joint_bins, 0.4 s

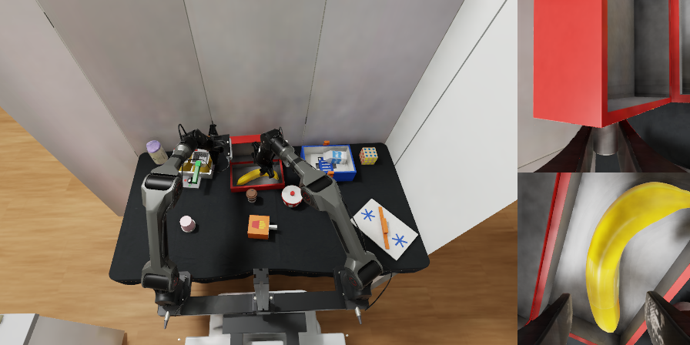R joints 31 143 -133 5 71 95, 458 -2 89, 13 22 -97, -89 -41 -21, 49. L joints -10 129 -102 -27 37 101, 551 151 124, 49 -36 -80, -86 -5 -50, 16. Camera -199 -4 1042, 55 1 -83, -3 -100 -3

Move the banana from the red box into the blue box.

128 128 129 128 127 128 123 128 128 128 128 128 128 0
